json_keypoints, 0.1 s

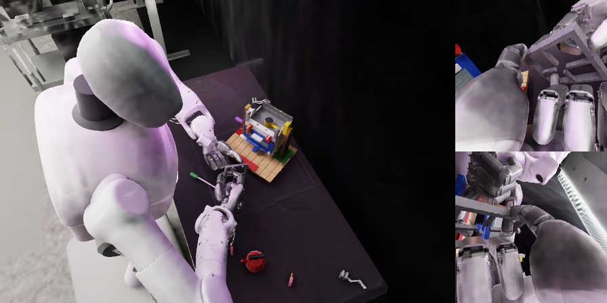R 327 -46 120, 8 99 -9, -92 11 37, 3, tips -43 -88 189, -42 -98 190, -27 -77 96, -7 -80 91, 11 -88 81. L 378 -39 102, 25 -93 25, -29 -32 -90, 58, tips -55 62 196, -55 131 197, -27 77 97, -6 80 92, 12 87 83. Camera 120 -559 1063, 22 52 -83, 92 -40 -1
{"right": {"points": [318.1, -165.4, 130.7, 338.3, -47.5, 115.3, 316.7, -45.0, 123.9], "thumb": [-42.9, -88.0, 189.2], "index": [-42.3, -98.1, 190.1], "middle": [-27.1, -77.3, 96.4], "ring": [-6.6, -79.8, 91.0], "little": [11.0, -87.9, 81.0]}, "left": {"points": [347.4, 73.4, 72.1, 366.6, -51.1, 67.2, 389.3, -26.2, 137.0], "thumb": [-55.1, 62.4, 196.2], "index": [-54.9, 131.4, 197.1], "middle": [-27.2, 77.1, 97.2], "ring": [-6.5, 80.5, 92.4], "little": [12.0, 87.3, 83.3]}}

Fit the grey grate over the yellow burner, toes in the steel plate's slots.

{"right": {"points": [318.2, -165.4, 131.0, 336.9, -47.3, 116.2, 318.4, -45.2, 123.5], "thumb": [-43.0, -87.8, 189.4], "middle": [-27.0, -77.2, 96.6], "ring": [-6.6, -79.9, 90.9], "little": [11.0, -88.0, 80.9]}, "left": {"points": [348.9, 70.3, 73.0, 368.4, -54.0, 68.7, 390.6, -29.5, 137.5], "little": [12.0, 87.4, 83.1]}}
